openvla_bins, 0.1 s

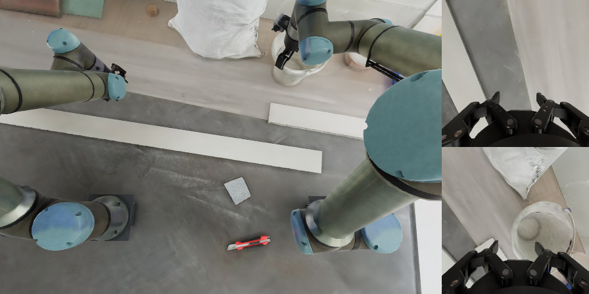R 268 -350 786, 12 10 99, 66 -75 -1, 88. L -445 -252 880, 8 18 98, 45 -88 13, 87. Camera 884, 0 -24 -97

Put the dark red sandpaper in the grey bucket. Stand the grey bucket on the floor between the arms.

128 128 128 128 128 128 255 168 136 128 127 129 136 254
